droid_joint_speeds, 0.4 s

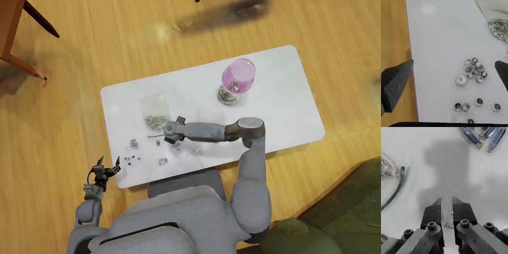R joints -17 63 -60 88 143 15 69, 329 -45 47, 0 0 -100, -58 -81 -1, 13. L joints 117 -54 -44 -114 -29 4 10, 294 335 183, 78 -20 -59, -24 -97 2, 88. Camera 193 -97 1232, 15 -3 -99, -23 -97 0

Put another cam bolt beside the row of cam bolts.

[-0.10, -0.25, 0.14, 0.11, 0.10, 0.27, -0.05, 0.86, 0.00, 0.00, 0.00, 0.00, 0.00, 0.00, 0.00, 0.00]
